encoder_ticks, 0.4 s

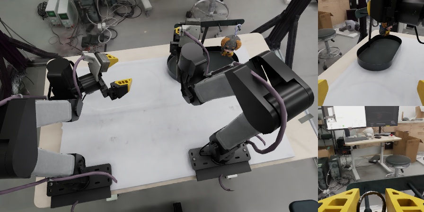R joints 21 85 22 66 34 -2, 382 -180 204, 98 -22 5, -22 -98 0, 25. L joints -7 82 21 49 60 10, 290 49 158, 38 -92 -12, -92 -39 2, 93. Camera -124 -2 696, 44 -8 -89, -17 -99 0
2286,3015,2299,2805,2430,2023,25,1964,2986,2287,2603,2726,2159,93

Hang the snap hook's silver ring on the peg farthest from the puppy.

2270,3075,2322,2826,2403,2021,14,1964,2986,2287,2603,2726,2159,94
